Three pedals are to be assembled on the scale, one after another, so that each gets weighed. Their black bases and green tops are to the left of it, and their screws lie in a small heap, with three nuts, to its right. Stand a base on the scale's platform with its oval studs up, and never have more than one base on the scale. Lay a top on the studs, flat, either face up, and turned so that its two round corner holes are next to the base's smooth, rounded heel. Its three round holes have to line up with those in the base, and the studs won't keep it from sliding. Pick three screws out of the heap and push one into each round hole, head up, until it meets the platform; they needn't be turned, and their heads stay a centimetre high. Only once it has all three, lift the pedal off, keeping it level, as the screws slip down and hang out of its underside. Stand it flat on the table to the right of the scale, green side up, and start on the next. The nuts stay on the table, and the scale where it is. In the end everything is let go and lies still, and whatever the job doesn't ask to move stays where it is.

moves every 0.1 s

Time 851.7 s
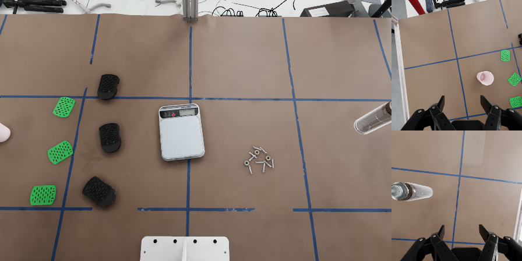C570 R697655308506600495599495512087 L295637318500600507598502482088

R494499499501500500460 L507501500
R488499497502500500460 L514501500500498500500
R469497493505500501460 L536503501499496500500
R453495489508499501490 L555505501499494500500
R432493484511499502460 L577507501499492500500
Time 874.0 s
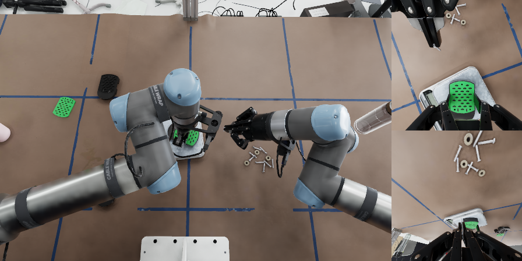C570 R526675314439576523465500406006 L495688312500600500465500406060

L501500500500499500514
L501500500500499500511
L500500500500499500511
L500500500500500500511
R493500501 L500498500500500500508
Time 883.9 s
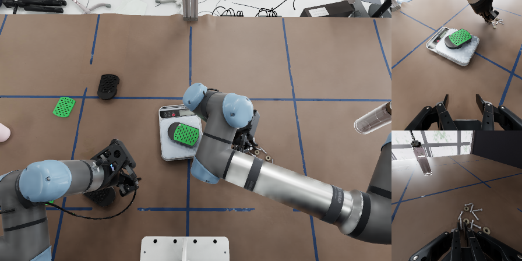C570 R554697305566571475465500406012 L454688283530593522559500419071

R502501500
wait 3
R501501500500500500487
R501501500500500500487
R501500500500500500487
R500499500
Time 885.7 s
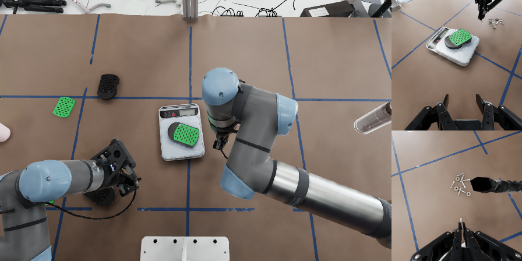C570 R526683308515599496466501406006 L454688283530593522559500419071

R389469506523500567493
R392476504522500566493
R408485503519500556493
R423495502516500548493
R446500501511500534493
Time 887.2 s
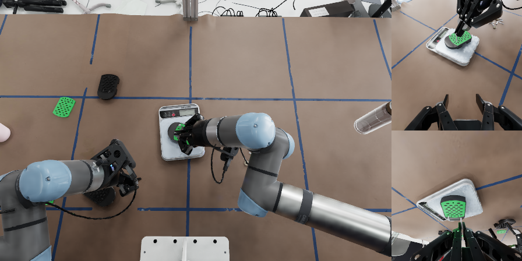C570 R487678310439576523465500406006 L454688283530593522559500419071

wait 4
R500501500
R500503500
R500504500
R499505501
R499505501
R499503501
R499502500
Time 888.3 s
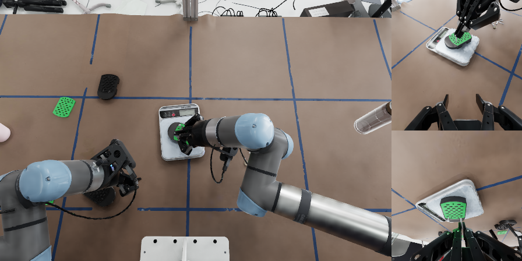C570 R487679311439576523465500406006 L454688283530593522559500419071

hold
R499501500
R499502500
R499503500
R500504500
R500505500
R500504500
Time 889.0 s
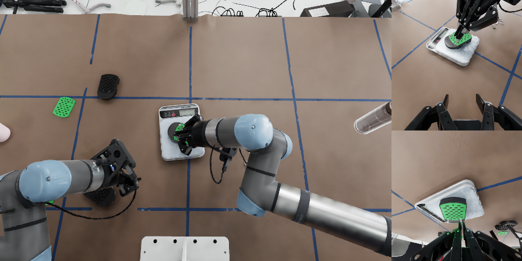C570 R486680311439576523465500406006 L454688283530593522559500419071

R500504500
R500502500
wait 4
R500501500
R500502500
R500504500
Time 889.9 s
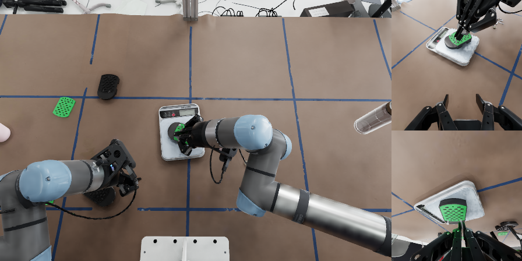C570 R486681311439576523465500406006 L454688283530593522559500419071

R500505500
R500505500
R500504500
R500503500500500500514
R500502500500500500508
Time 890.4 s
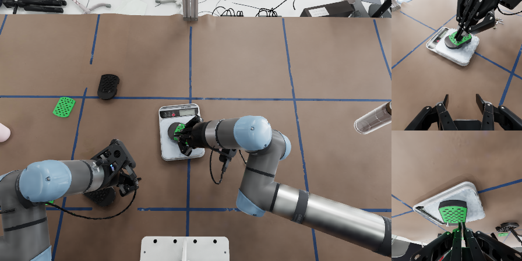C570 R486683311439576523465500406006 L454688283530593522559500419071

R501497499500500500508
R502493499500500500508
R513485495497498493500
R525478491495496485495
R546478485491492470500
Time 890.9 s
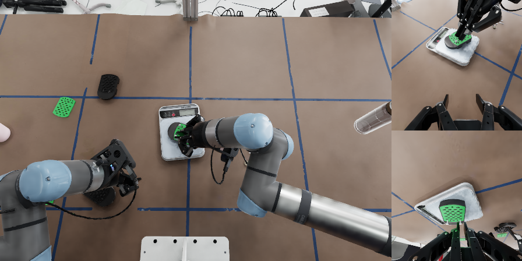C570 R488680309442579521467500406014 L454688283530593522559500419071

R544481487491492471500
R558484482488489460500
R548488485490491468500
R560494480489489457500
R551497483492491465500
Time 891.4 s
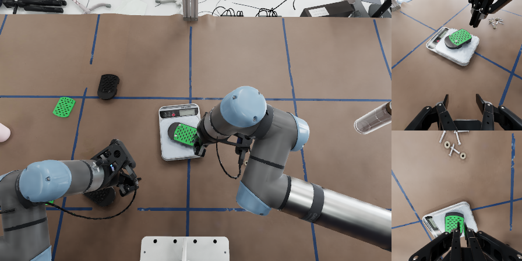C570 R502677305470595508475501403012 L454688283530593522559500419071

R567502478490487452500
R580512474491485442500
R593521469491482431500
R594529468493482429500
R591533469494482431500
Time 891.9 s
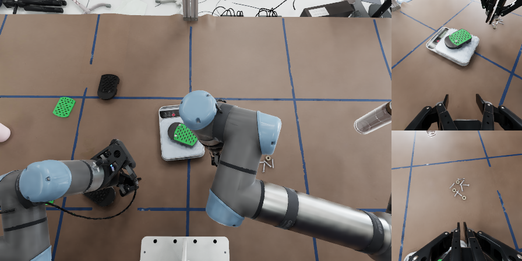C570 R527683297534594499492502400012 L454688283530593522559500419071

R572528475496485445500
R554523481498488458500
R534514488499492473500
R520508493500495484500
R511504496500498491500
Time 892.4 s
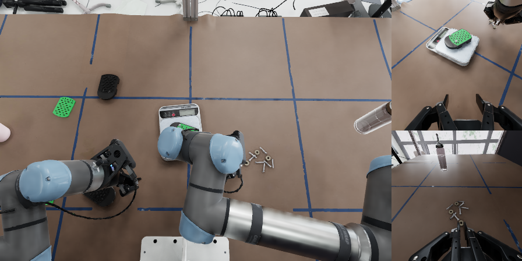C570 R542690291569573503504500400012 L454688283530593522559500419071

R505501498500499496500
R503500499
hold
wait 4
R504501501
R509503501
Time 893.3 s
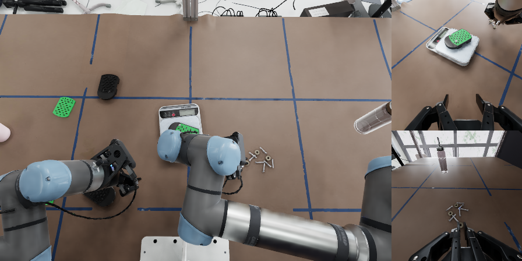C570 R543690291571571503505500400012 L454688283530593522559500419071

R520507502
R530510503
R535514504
R537517504
R529517503
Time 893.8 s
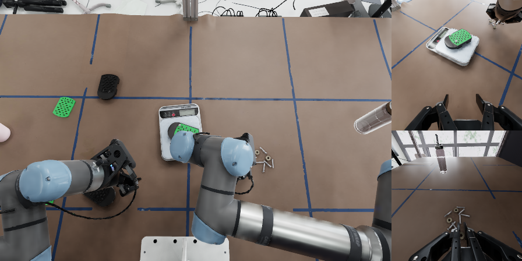C570 R552693291571571503505500400012 L454688283530593522559500419071

R521517503
R513513502
R507510502
R504507502
R502504502
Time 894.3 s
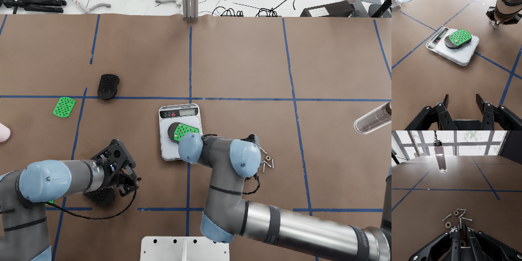C570 R555697292571571503505500400012 L454688283530593522559500419071

R502503501
R501502501
hold
hold
hold
hold
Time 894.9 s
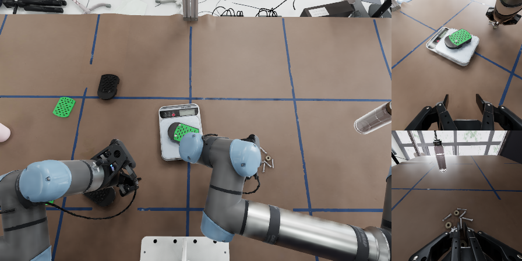C570 R556697292571571503505500400012 L454688283530593522559500419071

hold
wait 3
R500500500500499500487
R501500500500499500487
R500499500500499500487
R500497500
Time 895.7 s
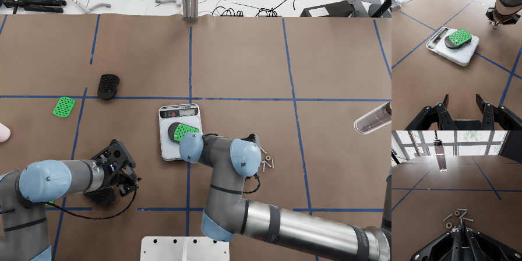C570 R556697292571571504505500400006 L454688283530593522559500419071

R496491500499501503493
R492485501499501506493
R476474506499505519493
R461466511499508531493
R438461518501513550493
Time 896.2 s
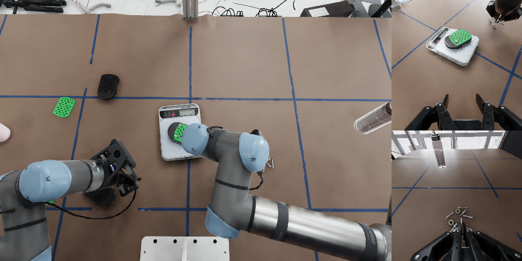C570 R551693294560580501501500400006 L454688283530593522559500419071

R420457524503517564493
R407457529507519575493
R400457531510520580493
R421463524508515564493
R422467523511515563493
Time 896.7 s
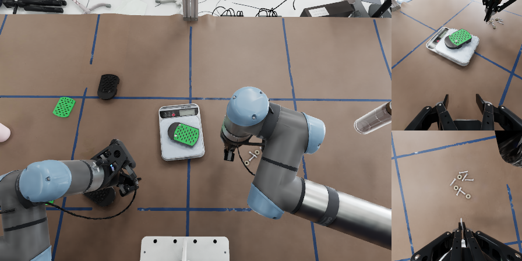C570 R526683302494600503481502402006 L454688283530593522559500419071

R423471523513515562493
R439478518511512549493
R448486516511511543493
R455492512510510538493
R467498508507507528493
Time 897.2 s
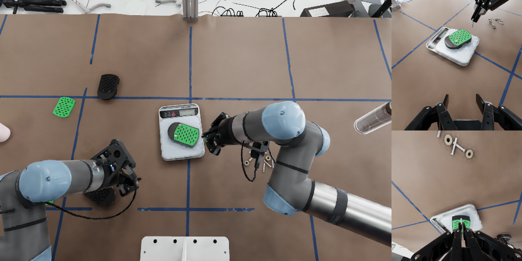C570 R508678309448584518468501405006 L454688283530593522559500419071

R478502505505505519493
R487503501503503511493
R493503500501502505493
R496502499
R498501499
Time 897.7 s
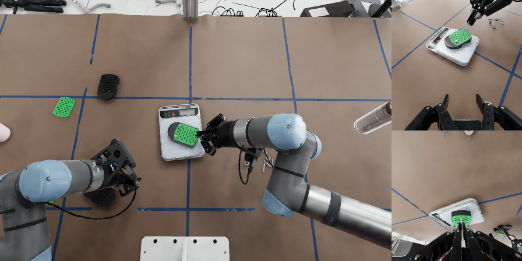C570 R504678310439576523465500406006 L454688283530593522559500419071

R498500498
R498500498
R498499498
R498499499
R498499499
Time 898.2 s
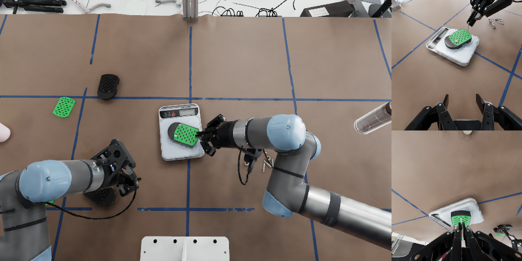C570 R503679310439576523465500406006 L454688283530593522559500419071

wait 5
R501501501
hold
R500503501
R499504502
R499505502
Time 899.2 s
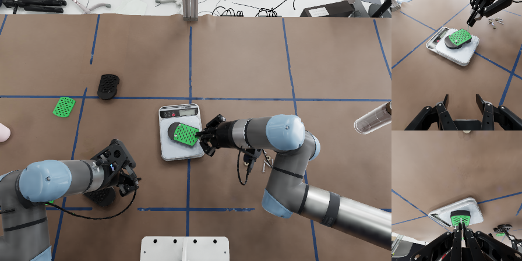C570 R503679310439576523465500406006 L454688283530593522559500419071

R498505502
R499503502
R499502501
hold
R499501500
R500502500
R500504500
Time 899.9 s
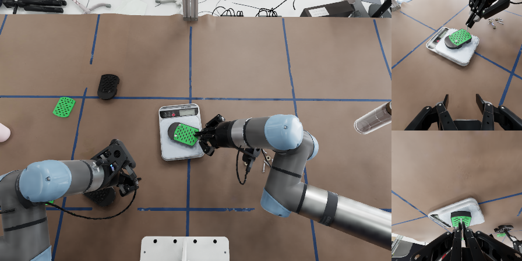C570 R503680310439576523465500406006 L454688283530593522559500419071

R500505500
R500506500
R500505500
R500504500
R500503499
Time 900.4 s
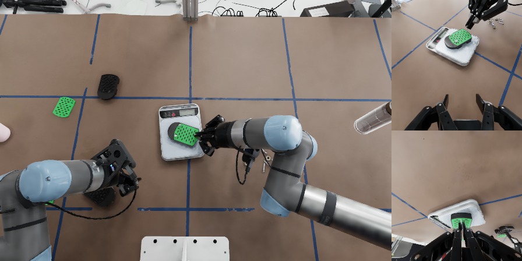C570 R503681310439576523465500406006 L454688283530593522559500419071

hold
hold
hold
hold
R500501500 L498501499499496500517
R500502500 L495501498499491501517
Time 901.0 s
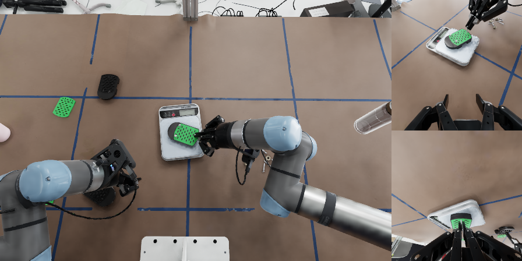C570 R503682310439576523465500406006 L454688283530593522559500419071

R500503500 L488501494497478503517
R500504500 L481501491495466505517
R500503500 L473501487492451506507
R499502500 L466501484490439507500
R500501500500500500514 L461501481488430506500
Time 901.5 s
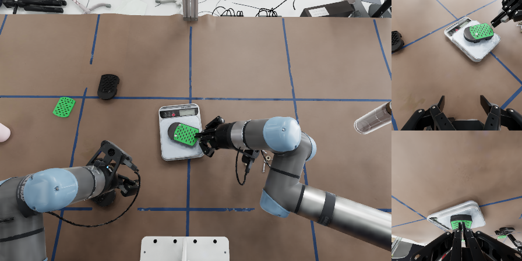C570 R503683310439576523465500406006 L448689280516596525585499448088

R500500500500500500508 L458501480487424505500
R501495500500500500508 L458500478486421502500
R501490500500500499508 L458500477485420500500
R499486501497499492540 L458500478485420497500
R497484502495499485540 L457500478486419495500
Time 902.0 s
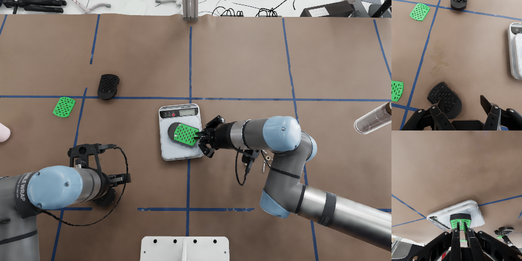C570 R503681310441577522465500406014 L435689273498599514596499527088

R490487505490499472540 L461500480487426494500
R484490506486499461540 L464500482489432493500
R480497507483499454540 L473500486492446494500
R478501508482500451540 L479500490494459495500
R482509506484500457536 L486500494496473497500
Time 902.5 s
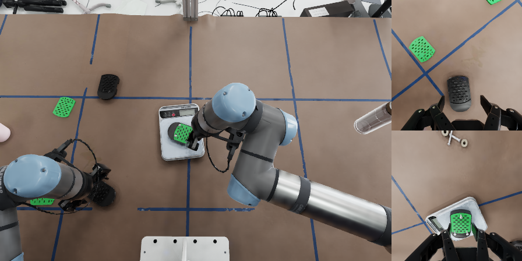C570 R497681312475596509466500406056 L426690268499600501560500580088

R486517505487500465533 L492499496498484498500
R491521503491500476529 L495499498499492499500
R495525502495500486519 L498499500500496499500
R497522500497500492505
R499518499499500496500
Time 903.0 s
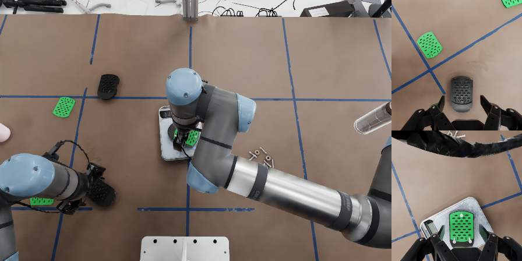C570 R495687313499600500466500406087 L424690267500600500551500586088

R500512500
R500507500
R499503500
hold
hold
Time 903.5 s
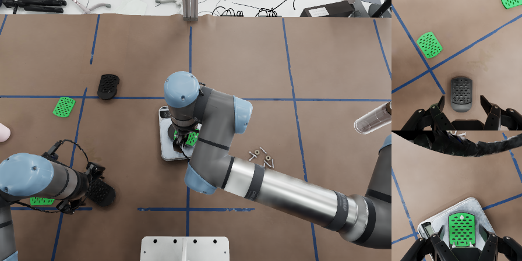C570 R495690313501600500466500406087 L424690267501600500551499586088

hold
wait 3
R500500500500500500463 L499504500
R501500500500500500463 L499507500500501500500
R501500500500500500463 L498515501
L498521501500502500500
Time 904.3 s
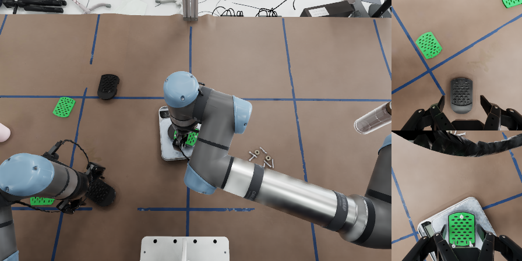C570 R494690313501600500466501406072 L424691268500600500552500586088

R500500500500500500471 L498525501
R500500500499500500485 L499527501500503500500
R500498500499500500484 L499522501
R500495500499500500484 L500517501
R502488501 L500511500
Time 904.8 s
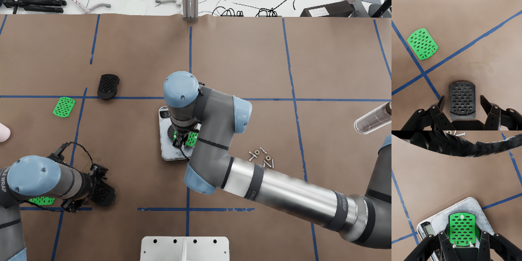C570 R494689312500600500466500406065 L423697268500600500553500585088

R502480502 L501506500
R511475507 L501504499
R521473511 L501502499
R541478518
R557484525
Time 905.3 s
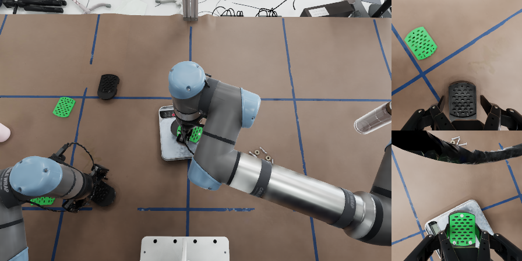C570 R499683314500600499466500406065 L423699268500600500554500584088

R572490531
R581495535
R583504535
R581511535
R571522530
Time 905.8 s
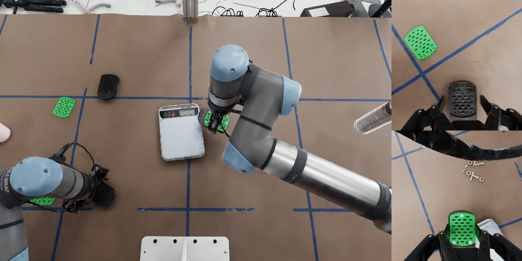C570 R522683324501600499466500406065 L423699268500600500554500584088

R561531526501501500490
R546535520
R535537515
R522532510
R514528507
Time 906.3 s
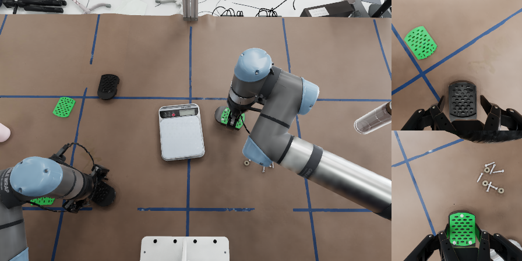C570 R535692329500600500466500406065 L423699268500600500554500584088

R508522504
R505517503
R502513501
R501510500
R501507500
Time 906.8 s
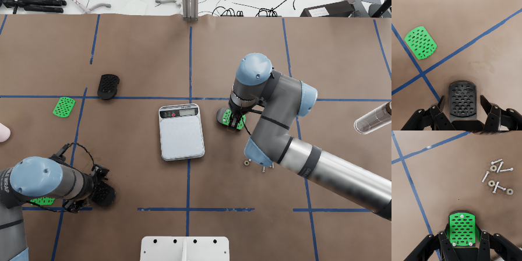C570 R536697330500600500465500406065 L423699268500600500554500584088

R500504500
R500503500
hold
hold
hold
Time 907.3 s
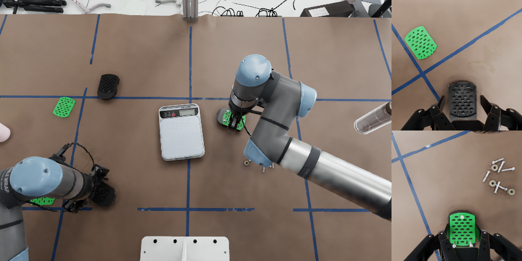C570 R537698330501600500465500406065 L423699268500600500554500584088

hold
hold
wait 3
R500499500500500501514 L500500500500500500463
R501499500500500501513 L499500500500500500463
R501499500500500501513 L499500500500500500463
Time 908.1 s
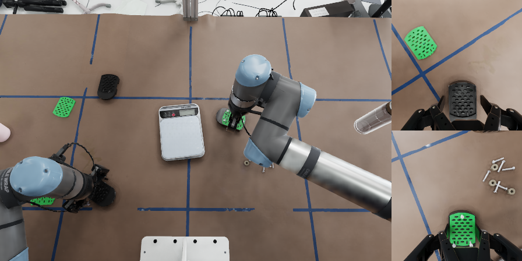C570 R536698330500600500465500406065 L423699268500600500554500584082

R501499500500500500513 L500500500
R501495500500500500513 L500500500500500500474
R501491501 L500500500500500500485
R503480498499498498500 L500494500500500500485
R504471495499496497500 L500489500500500500485
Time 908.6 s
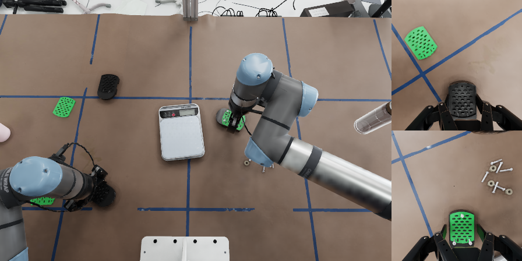C570 R536695330500600500466500406078 L423698268500600500554499584066

R509469480498484492460 L506480504500506500490
R514469466497472487460 L511474507500512500490
R522478446498455478460 L525474516500529501490
R528487427499440471490 L539475524500544500490
R534495415504430466460 L553480532500560500490
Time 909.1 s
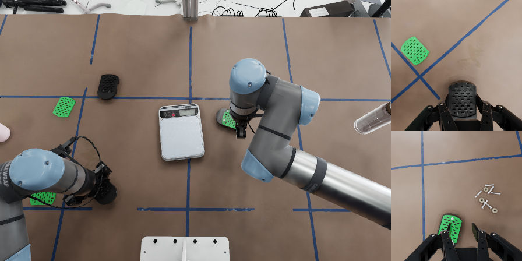C570 R541688318516599502499502400049 L428692271500600500570500571066

R537499408508423463460 L563485539500573500490
R538502405515419464471 L569490543500581500490
R537503404520418465474 L573492546500585501490
R533503410524421471478 L575493548500588501490
R529502415527426476489 L578494549500590501490
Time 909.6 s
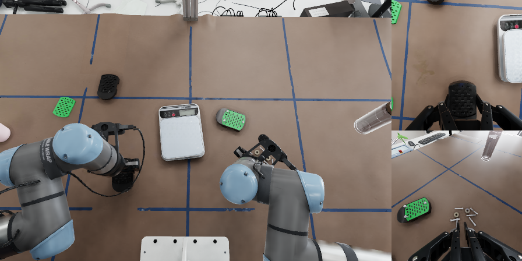C570 R553690290535585540574501433013 L448689283500600500600500499066

R521500432523440484500 L580494550500592500490
R514499446519453489500 L581494551500594500490
R508498465513470494500 L583493552500596500490
R504498479508482497500 L585493553500598500490
R501499488504490499500 L586493554500600500490
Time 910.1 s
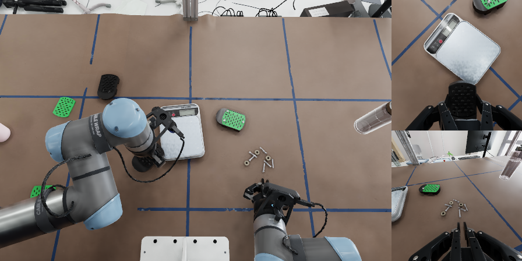C570 R557690275519572567596500472012 L469688296500600500565500424066

R500499494502495499500 L587493554500601500490
R500500497 L580495550500594500490
L574497546500586500490
L560498537500569500490
L545500528500552500490
